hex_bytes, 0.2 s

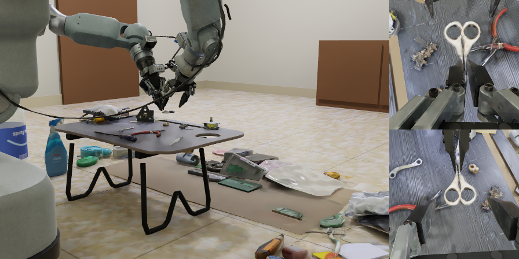R -76 211 1468, -35 76 54, 83 -1 56, 65. L -111 224 1518, 33 80 -50, -84 1 -55, 7. Camera 295, 0 19 98, 100 0 0

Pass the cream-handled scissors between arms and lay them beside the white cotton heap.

8027F986180080080058E800800800800800800FFF
